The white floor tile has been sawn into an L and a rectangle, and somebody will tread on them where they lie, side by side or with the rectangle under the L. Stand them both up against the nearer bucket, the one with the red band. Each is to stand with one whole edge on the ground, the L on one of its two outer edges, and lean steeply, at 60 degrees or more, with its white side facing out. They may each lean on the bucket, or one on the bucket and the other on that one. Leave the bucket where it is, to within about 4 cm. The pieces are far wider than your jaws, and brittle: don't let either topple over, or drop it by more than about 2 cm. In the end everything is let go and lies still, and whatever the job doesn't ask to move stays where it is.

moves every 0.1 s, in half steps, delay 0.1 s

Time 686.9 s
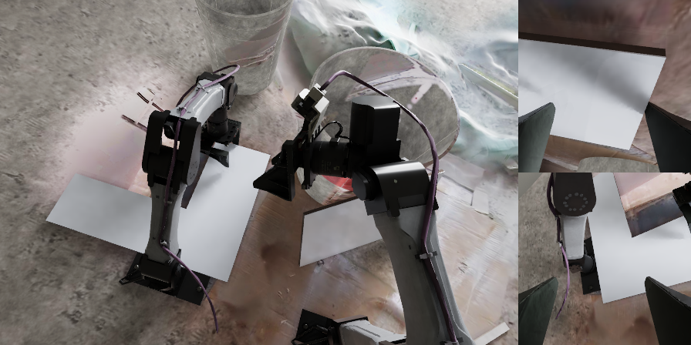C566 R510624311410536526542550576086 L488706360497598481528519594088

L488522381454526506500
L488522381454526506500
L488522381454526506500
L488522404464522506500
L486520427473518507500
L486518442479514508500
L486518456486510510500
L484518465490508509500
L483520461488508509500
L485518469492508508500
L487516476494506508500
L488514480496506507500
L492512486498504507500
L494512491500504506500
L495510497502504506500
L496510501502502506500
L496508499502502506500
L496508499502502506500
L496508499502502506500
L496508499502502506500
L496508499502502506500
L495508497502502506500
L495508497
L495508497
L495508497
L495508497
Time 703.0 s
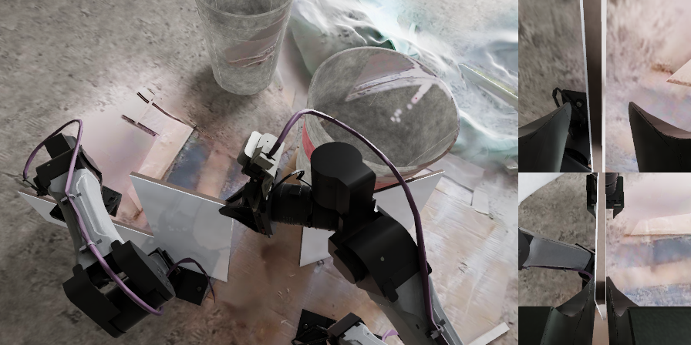C566 R492614289406528522528522593009 L416681297465592486528525593038

R489516505489496499492 L507500496503502497463
R489516505489496499492 L507500496505502496483
R489516505489496499492 L507500496503504497492
R489516505489496499492 L507500496503504497492
R489516505489496499492 L507500496503502497492
R489518505489496499492 L507500496
R489516505489496499492 L507500496
R489516505489496499492 L507500496
R489516505489496499492 L507500496
R489516505489496499492 L507500496
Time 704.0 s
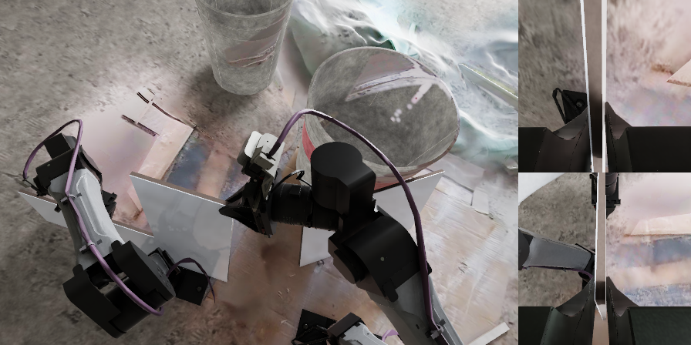C566 R492614289406528522528522593009 L415681297465592486528524593009

R489516505489496499492 L507500496
R489516505489496499492 L507500496
R489516505489496499492 L505500496
R489516505489496499492 L506500498
R489516505489496499492 L504500499
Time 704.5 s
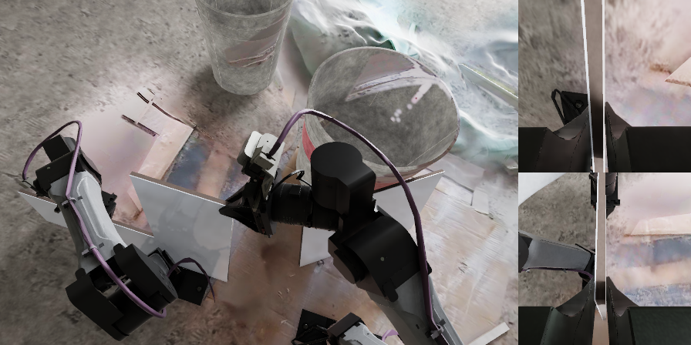C566 R492614289406528522528522593009 L415681297464593488528523593009

R489516505489496499492 L504500499
R489516505489496499492 L504500499
R489516505489496499492 L506500498
R489516505489496499492 L504500499
R489516505489496499492 L504500499
R489516505489496499492 L504500499
R489516505489496499492 L504500499
R494498491496494501492 L500494500501500502492
R496480476504494505492 L494490502499500504492
R498468478506494507492 L488482503500500508492
R500458477509494510492 L482474503500500515492
R503444481512494513492 L478464504500500516492
R505430480514492515492 L472454503499500521492
R507418479517492516492 L470444504500500523492
R507404479517492516492 L470434504500500525492
R511402487517496516492 L473430522502502524492
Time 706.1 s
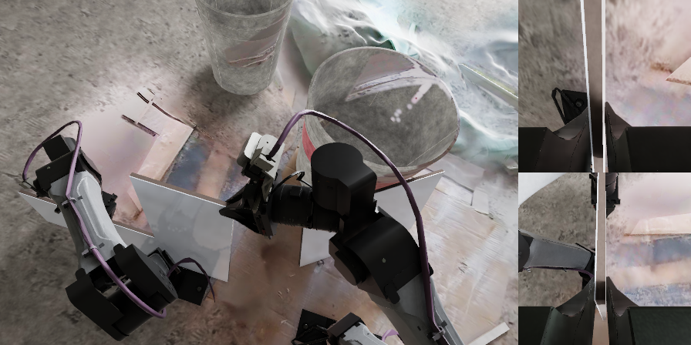C566 R492614289407529521528521594009 L416681297465593487528523593009

R514404498515500519492 L476430542503508526492
R521412509517504518492 L483434567505512526492
R524418518517506518492 L488442586509514525492
R526420520519508518492 L495446595511516524492
R528422519519508518492 L500446598511516524492
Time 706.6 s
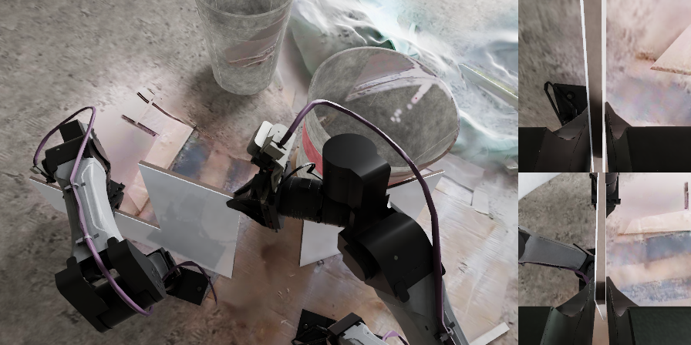C566 R496611293408529527534522591009 L421679306465593489534524591009

R524420512519506518492 L494444586513514524492
R524420512521506517492 L499442587515514523492
R526420512521508515492 L504444590514516521492
R528420513521510515492 L508444597516518521492
R531420514523510515492 L513442602518518520492
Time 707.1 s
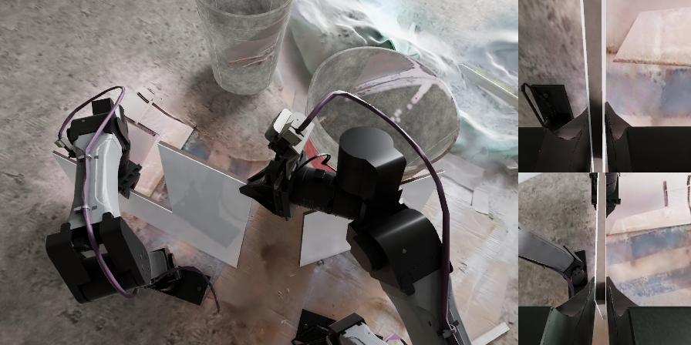C566 R501611298411529535542521588009 L427679318464593492542524588009

R533420514523510515492 L519442601518518520492
R533420514523512515492 L522440604519518518492
R523420502523508515492 L510442582519514518492
R523420500524508512492 L514442581521514517492
R529420500524510512492 L523440583521516515492
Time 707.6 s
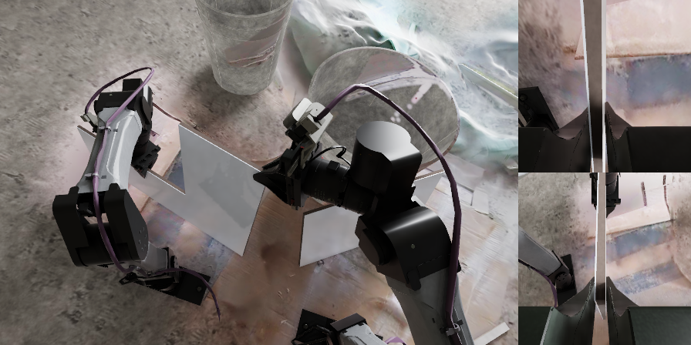C566 R506611304415529544550520584009 L435678331464593497550523583009

R535418505526514512492 L535438598523520515492
R529418498526510512492 L525438586525516514492
R528418497526510512492 L529438583524516512492
R532418497526512512492 L535436584526516512492
R537418500527514509492 L549434597525520510492
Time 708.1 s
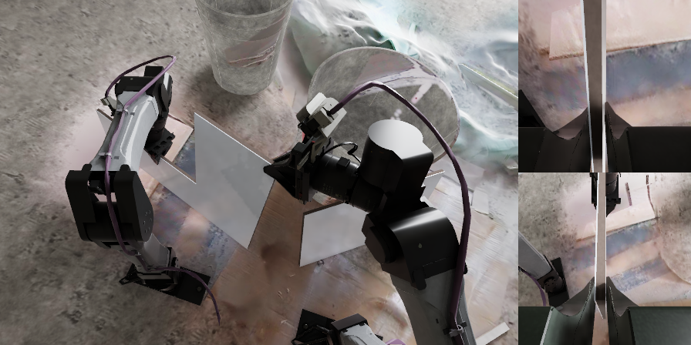C566 R511610308420529552558519579009 L443678342464593501558522578010

R529420494527510509492 L537436581527516509492
R529420494527512509492 L540436580527516509492
R531420492527512509492 L546434579527518507492
R538420496527516509492 L557432588529520507492
R540420495529516507492 L566432592530520504492
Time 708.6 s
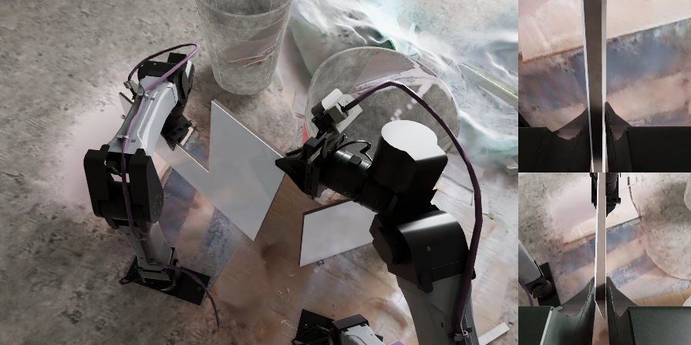C566 R517610311426529560566517573009 L454677353465593507566519573009

R542420493531518506492 L570430589530520502492
R537422490529516507492 L566430582530518502492
R539422490531516506492 L567430577531518500492
R539424490528516505492 L570430576531520500492
R532426487528514505492 L559430565529516500492
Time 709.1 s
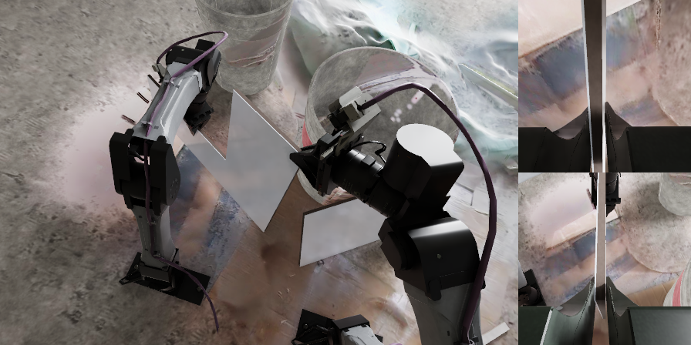C566 R522609313433529568574513566009 L465676363468594513573516566009

R532424487530514504492 L561428564531516498492
R534424487530514504492 L563424564531516498492
R533424485528514505492 L562424560532516497492
R531426485528512505492 L559426557532516495492
R523430485529508507492 L539430545531510498492
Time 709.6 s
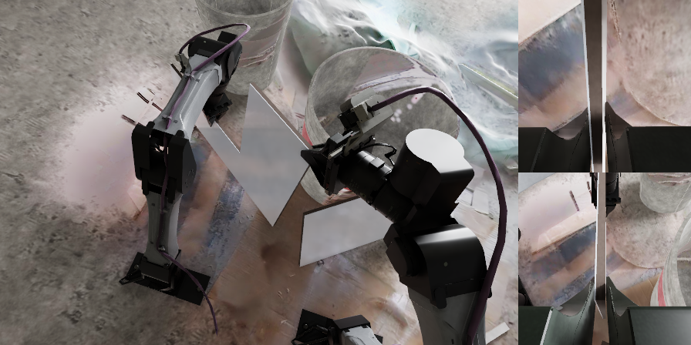C566 R527608314440529575580510560009 L477676371472594517579513560010

R516434483527506507492 L525432539531508498492
R512440482527502507492 L513436534529506500492
R510444485527502507492 L510440530529504500492
R509462489521502507492 L513464525523504500492
R509476494514502505492 L513482519515504500492
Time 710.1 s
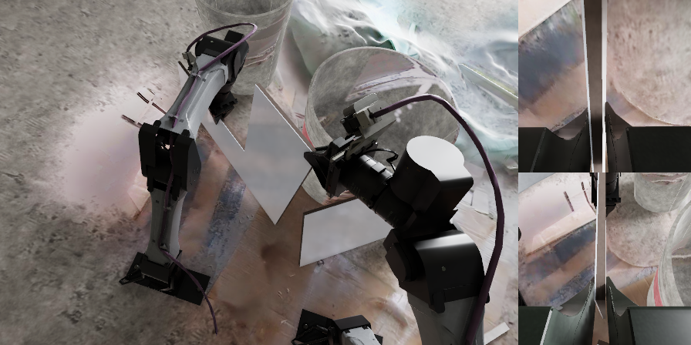C566 R528610314442528576581509558009 L480677373473594519580511558010

R508472492512502505492 L512478515513504501492
R506472492510502506492 L514478515512504499492
R507480494507502504492 L514484513510504499492
R507488496505502503492 L515492510508504500492
R507494496 L515498510506504500492
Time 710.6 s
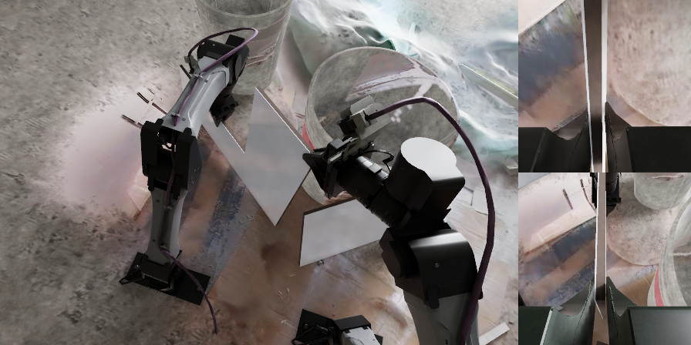C566 R528613315442529576581509558009 L480681373473595517581512558010

R507492494503502503492 L515496510506504500492
R507498494 L515500508504504501492
R507504496498502501492 L514506507
R507510496 L516512506500504500492
R508514498496502499492 L516518504
